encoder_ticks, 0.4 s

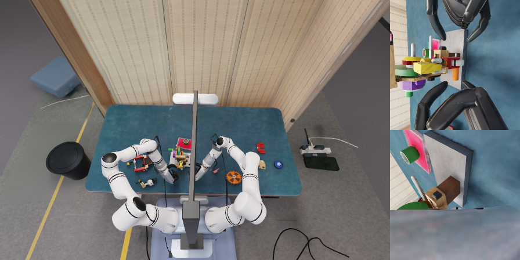R joints 66 -104 60 -42 114 81 -30, 337 17 88, 59 54 -59, -74 7 -67, 40, tips -26 92 126, -43 124 147, -35 73 84, -48 74 69, -61 80 56. L joints -58 -81 -44 -76 -119 70 9, 319 101 108, 69 -20 -69, -71 -1 -71, 25, tips 27 92 114, 52 117 137, 44 73 82, 57 75 69, 70 80 55. Camera -156 -2 1303, 54 -1 -84, -1 -100 1
2794,862,2736,1570,3347,2975,1706,40,-26,92,126,-43,124,147,-35,73,84,-48,74,69,-61,80,56,1386,1130,1546,1179,694,2848,2148,25,27,92,114,52,117,137,44,73,82,57,75,69,70,80,55

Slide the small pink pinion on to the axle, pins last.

2795,862,2736,1572,3347,2976,1705,47,-26,92,126,-43,124,147,-35,73,84,-48,74,69,-61,80,56,1389,1133,1547,1179,696,2848,2147,31,27,92,114,52,117,137,44,73,82,57,75,69,70,80,55
